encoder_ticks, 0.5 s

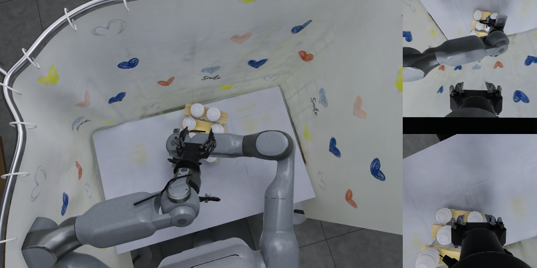R joints 31 69 -87 89 3 -1 -66, 449 -22 127, 0 -1 -100, 35 94 -1, 70. L joints -68 -65 58 -115 13 -9 70, 445 -96 615, 69 -37 -63, 36 92 -16, 76. Camera 245 -47 1587, 19 -5 -98, -27 -96 0
2398,2832,1059,3065,2077,2041,1299,70,1275,1306,2708,741,2194,1943,2848,76

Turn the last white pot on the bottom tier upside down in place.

2421,2825,1070,3096,2090,2027,1284,70,1275,1306,2708,741,2194,1943,2848,76
